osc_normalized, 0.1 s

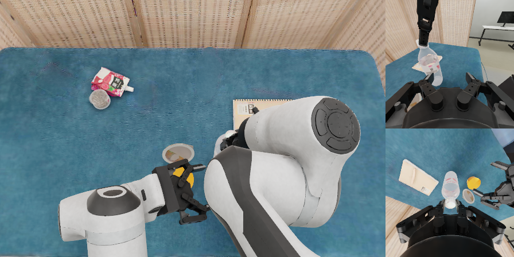R 486 -77 243, 26 26 -93, -69 72 1, 30. L 381 -30 172, 37 -81 -45, -91 -42 1, 85. Camera 256 -5 858, 37 4 -93, 12 -99 0

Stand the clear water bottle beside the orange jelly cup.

[-0.057, -0.033, -0.010, 0.002, -0.007, -0.027, 0.99, 0.004, -0.016, -0.021, 0.000, 0.000, 0.000, -1.00]
